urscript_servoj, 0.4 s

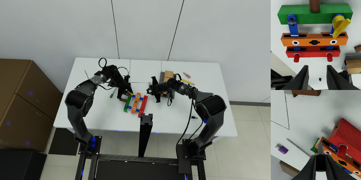R joints 29 100 -59 46 29 63, 326 -40 114, 24 55 -80, -88 -21 -41, 13. L joints -21 102 -75 -31 66 -83, 289 84 148, -13 -48 -87, 96 -27 0, 25. Camera -179 21 1016, 49 3 -87, 4 -100 -1
servoj([0.5062, 1.7430, -1.0301, 0.8001, 0.5040, 1.0946]) # right
rq_move(221) # right
servoj([-0.3616, 1.7817, -1.3033, -0.5413, 1.1437, -1.4548]) # left
rq_move(191) # left

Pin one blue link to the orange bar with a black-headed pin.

servoj([0.5259, 1.8788, -1.2437, 0.8209, 0.7443, 1.2285]) # right
rq_move(255) # right
rq_move(190) # left
